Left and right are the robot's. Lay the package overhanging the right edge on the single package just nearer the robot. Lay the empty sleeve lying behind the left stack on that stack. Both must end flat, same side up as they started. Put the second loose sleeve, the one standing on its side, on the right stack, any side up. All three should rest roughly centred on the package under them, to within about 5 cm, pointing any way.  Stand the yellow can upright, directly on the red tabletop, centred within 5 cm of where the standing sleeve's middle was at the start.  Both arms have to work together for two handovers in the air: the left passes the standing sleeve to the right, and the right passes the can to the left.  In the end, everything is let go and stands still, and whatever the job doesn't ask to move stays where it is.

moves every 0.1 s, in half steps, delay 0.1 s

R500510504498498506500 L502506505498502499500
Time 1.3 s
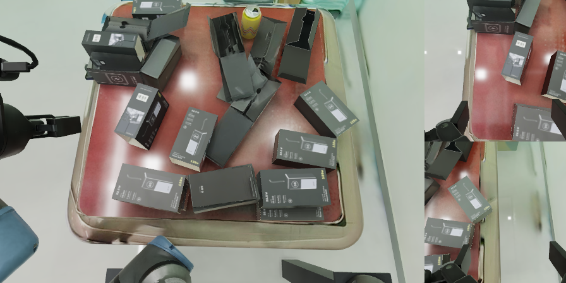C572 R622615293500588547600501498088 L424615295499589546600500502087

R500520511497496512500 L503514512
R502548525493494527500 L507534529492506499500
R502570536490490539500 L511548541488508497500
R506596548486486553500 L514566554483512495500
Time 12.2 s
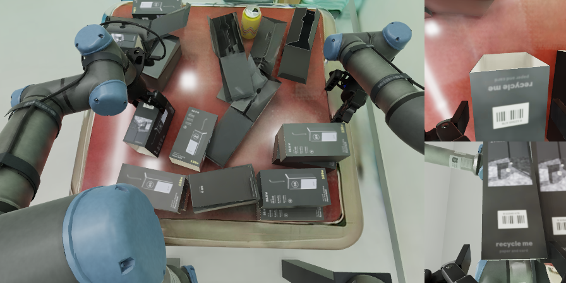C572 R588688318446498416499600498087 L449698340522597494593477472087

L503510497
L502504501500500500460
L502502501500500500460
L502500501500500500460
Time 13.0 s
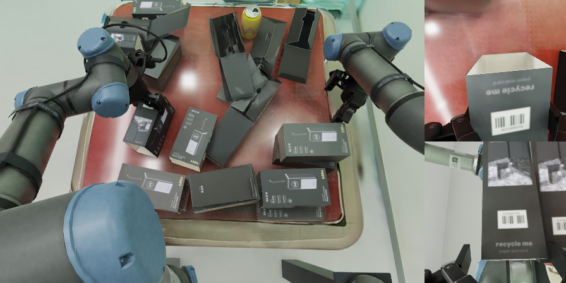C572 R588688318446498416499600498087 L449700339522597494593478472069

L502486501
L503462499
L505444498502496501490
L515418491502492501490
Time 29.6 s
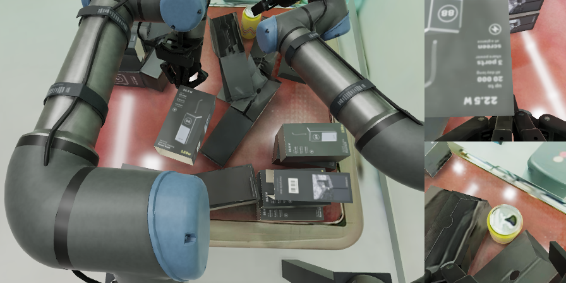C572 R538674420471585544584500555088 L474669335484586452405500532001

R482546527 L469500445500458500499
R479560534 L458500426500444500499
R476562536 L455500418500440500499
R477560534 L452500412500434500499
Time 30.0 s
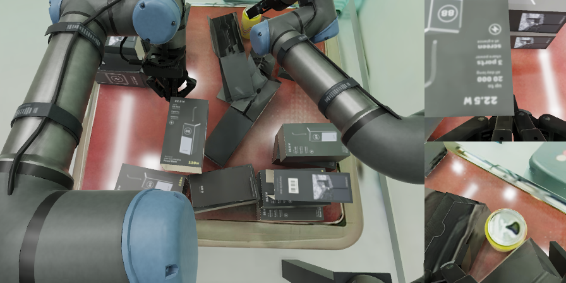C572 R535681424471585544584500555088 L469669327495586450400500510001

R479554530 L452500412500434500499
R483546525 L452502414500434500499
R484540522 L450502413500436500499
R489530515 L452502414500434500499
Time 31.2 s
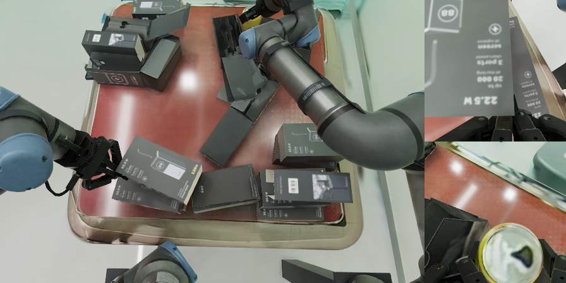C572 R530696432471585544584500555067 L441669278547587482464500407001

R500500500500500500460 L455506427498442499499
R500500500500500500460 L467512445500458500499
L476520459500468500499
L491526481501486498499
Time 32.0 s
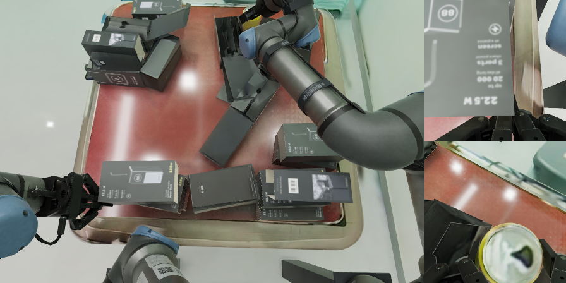C572 R530696432471585544584500555067 L432675264550587501501501400001

L502504501498500499530
L501500498498500499530
L498500499500500500517
L500500500500500500505
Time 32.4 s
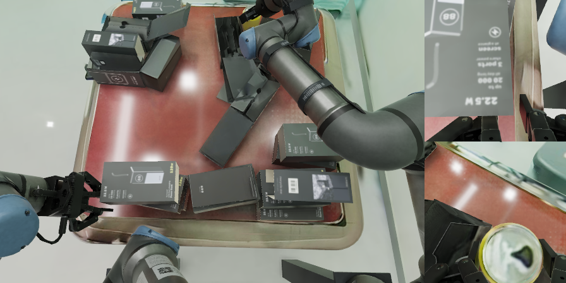C572 R530696432471585544584500555067 L432675264550587500501500400028

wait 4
R500494500 L496496500
R500488500 L492492499
R500464500 L480476500
R500440500 L472462499
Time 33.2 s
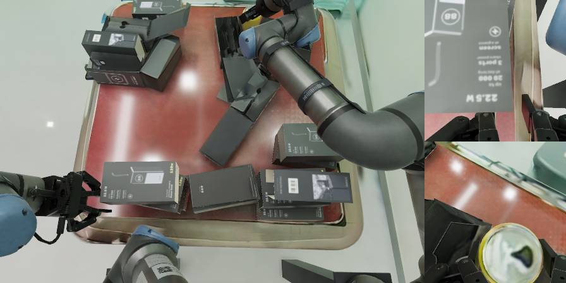C572 R530696432471585544584500555067 L432675264550587501501500400030

R499406502 L462442503500500500505
R499390502 L458432506501498498505
R493376495502498501490 L473438532501498494512
R490378487502496501490 L491448553500498489507
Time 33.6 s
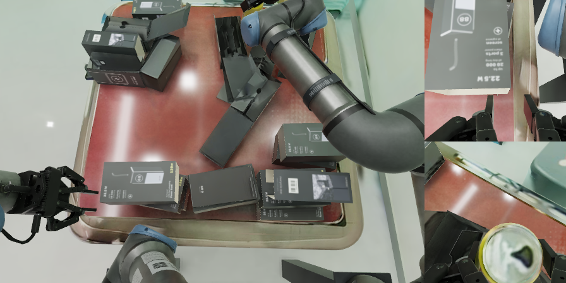C572 R530681432472585544584500555067 L425664265551586501502500400035

R470402459502486501490 L525474589501498483515
R455424437499478502490 L543488608500496478508
R433460402499468502490 L560502625502496475515
R422478387500462500490 L559502627502496475507
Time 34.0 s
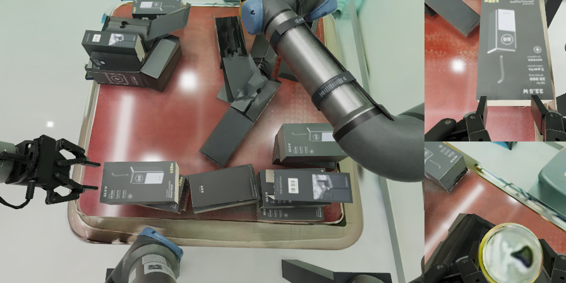C572 R524665424467585541578500563067 L430660281560580503504500400050

R412492374502458501490 L561504628502496475515
R413490376502458501490 L559504627502496475508
R413490376501458503490 L558504629502496475515
R413490376500458500490 L560504630502496475508
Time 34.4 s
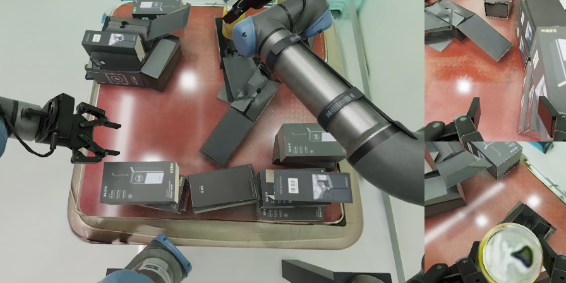C572 R509664402458585531560500580067 L441660304572569505506501400065

R414490374500458500490 L560506630502496475514
R414492374500458500490 L561506628502496475508
R414494374501458503490 L559506627502496475515
R412492374501458503490 L561504628500496474508
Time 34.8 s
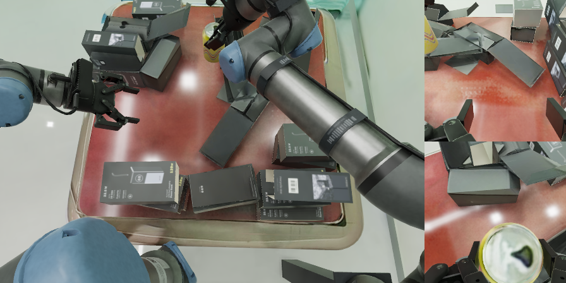C572 R495664382452585520539501592067 L450661325581558508509501400079

R423492385502462501490 L555504617500496478508
R431492397500464500490 L549504605500496480500
R452494429500476500490 L534504573501496487500
R467494451500484500490 L522502551500498489500
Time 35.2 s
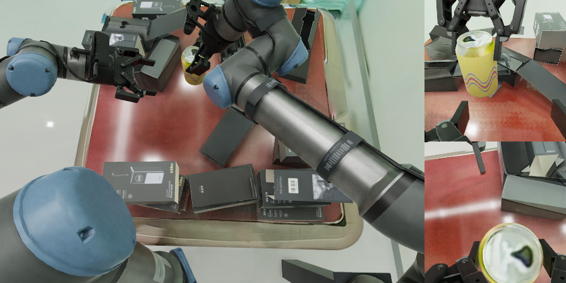C572 R480663359448585507514500599067 L461662348589545511512500401087

R487496479502494501490 L508500521
R496496490 L502500510
R501496498
R501494498
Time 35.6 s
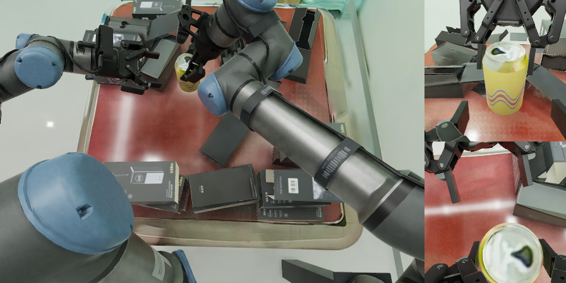C572 R477663355448585505509500600067 L463662352590542511512500401087

R500494500
R500494500
R500496500
hold
L508504501
L519510502
L542520505
L556528506
L566532508
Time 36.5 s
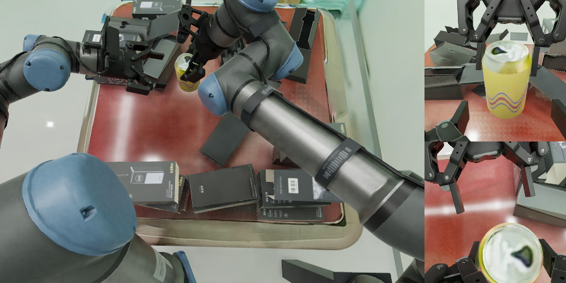C572 R477663355447585505509500600067 L468664353590542511512500401087

L567532507
L559528505
L550524504
L533518503
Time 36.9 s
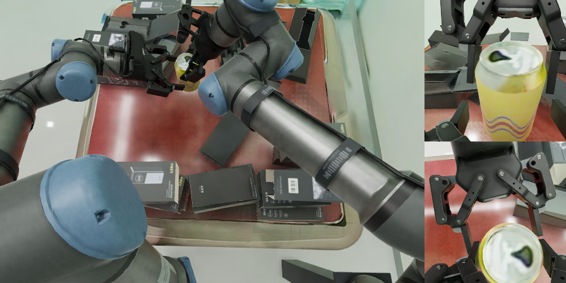C572 R477663355447585505509500600067 L479669355590542511512500401087

L525512502
L513508501
L509504499
L504504500500500500460
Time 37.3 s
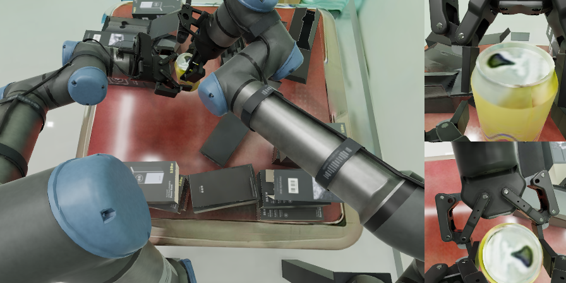C572 R477663355447585505509500600067 L483671355590542511512500401087

L503502499500500500460
L503500499500500500460
L501500498500500500460
L501500498500500500460
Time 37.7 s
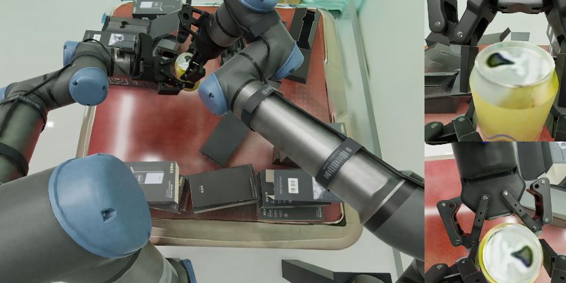C572 R477663355447585505509500600067 L483671355590542511512500401067

L501500498500500500460
L501500498500500500460
hold
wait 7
R498500499498500499520
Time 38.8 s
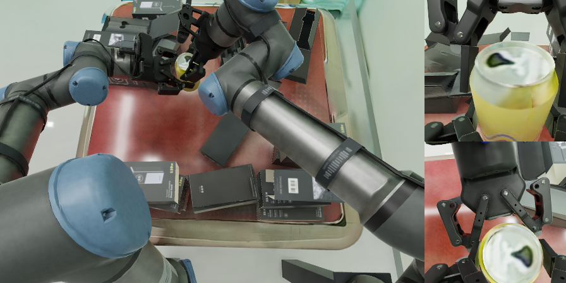C572 R477663355447585505509500600067 L483671355590542511512500401067

R499500497498500499520
R498500499500500500520
R500500500500500500516
hold
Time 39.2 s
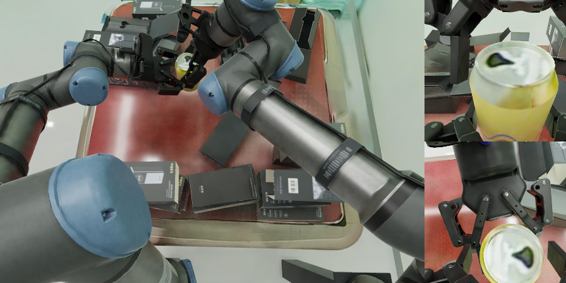C572 R477662355447585504509500600086 L483671355590542511512500401067

hold
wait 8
R504496500
R509488499
R520468500
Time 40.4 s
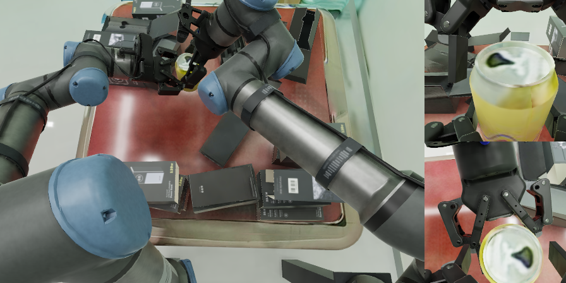C572 R477662355447585504509501600087 L483671355590542511512500401067

R529450499
R542430498 L491504496
R549418497 L483508493500496500490
R552414496 L458518482500492500490
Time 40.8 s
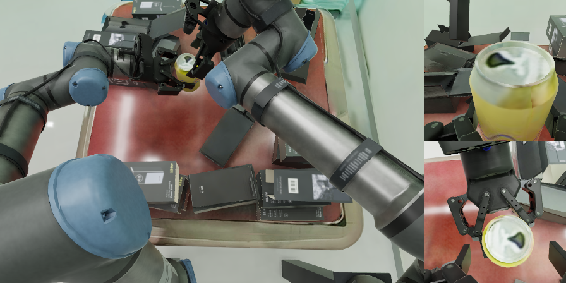C572 R483654354448585504509501600087 L483672355590542511512500401067

R547420496 L440526472500488500490
R534442497 L417534465500486500490
R525458498 L411538460500486500490
R512480498 L405542457500484500490
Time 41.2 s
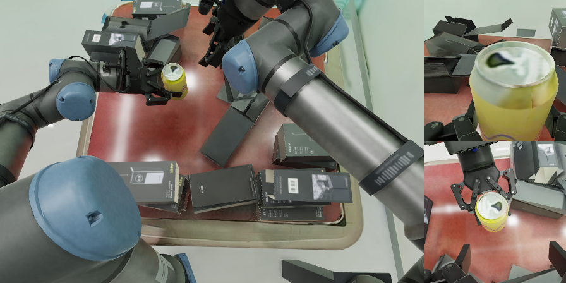C572 R490641354448585504509501600087 L471677350589542518520500402067

R506488501 L408544456500486500490
R500496500 L414554461500488500490
L419560466500492500490
L435572470
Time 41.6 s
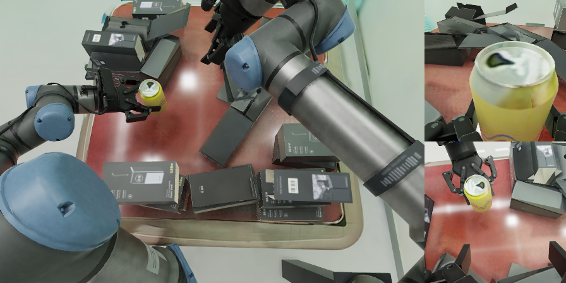C572 R491639354448585504509501600087 L455685342587542525528500404067

L444574474
L464570483
L473560486
L490544493
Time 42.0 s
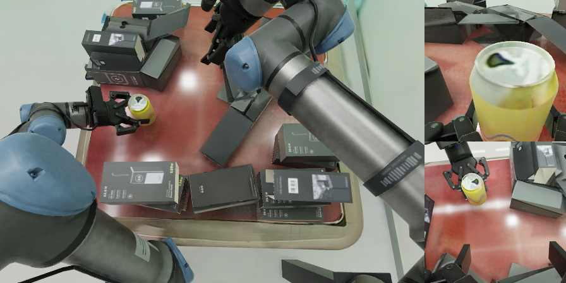C572 R491639354447585504509501600087 L446696338587542527529500404067

L495534496
L500522500
L500516500
L500508500500500500521
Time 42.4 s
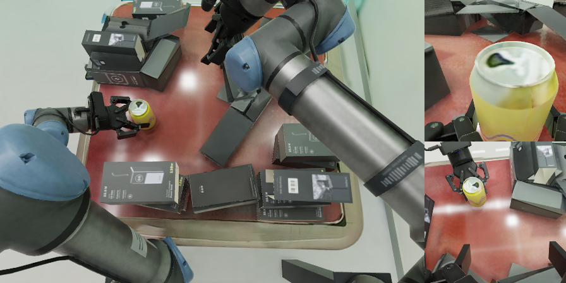C572 R491639354447585504509501600087 L444703337587542527529500404067

L500504500500500500521
L501502498500500500521
L501502498500500500516
hold
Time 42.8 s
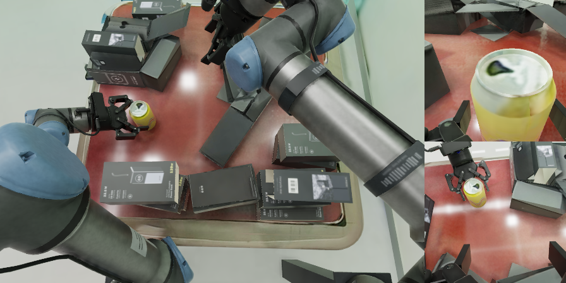C572 R491639354447585504509501600087 L444703337587542527529500404086

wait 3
L494498499
L486494496
L467482490
L452474486
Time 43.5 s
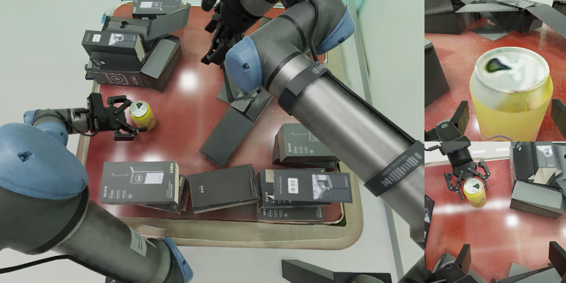C572 R491639354447585504509501600087 L443703337587542527529500404087

L437458484
L432446482
L435436483
L442436484
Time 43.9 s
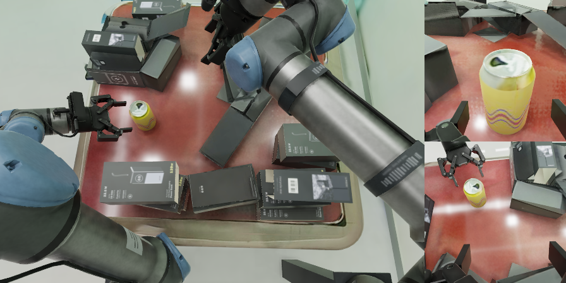C572 R491639354447585504509501600087 L432695334587542527529500404087

L462452488
L473466493
L488484497
L494492499
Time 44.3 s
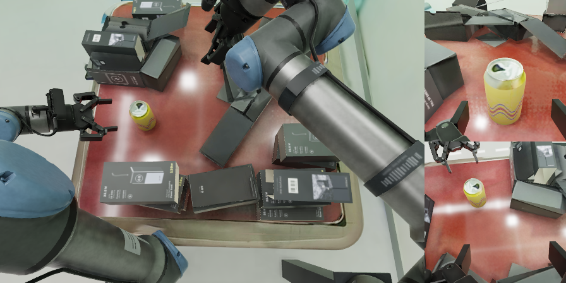C572 R491639354447585504509501600087 L425687331587542527529500404087

hold
hold
hold
hold
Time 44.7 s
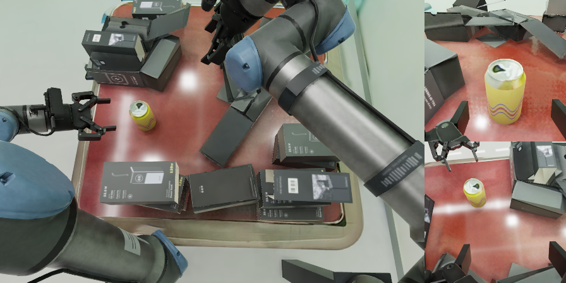C572 R491639354447585504509501600087 L425687331587542527529500404087

hold
hold
hold
hold
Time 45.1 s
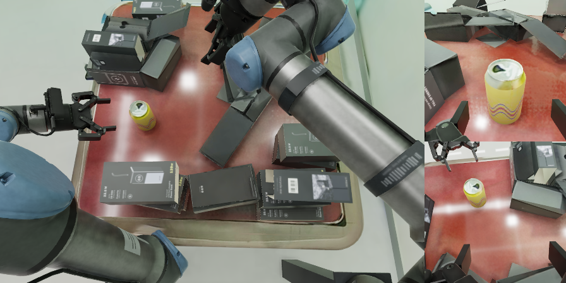C572 R491639354447585504509501600087 L425687331587542527529500404087

hold
hold
hold
hold
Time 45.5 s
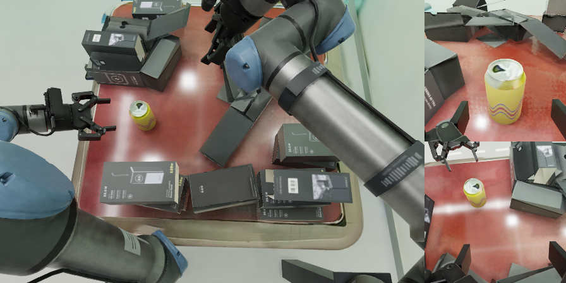C572 R491639354447585504509501600087 L425687331587542527529500404087

done
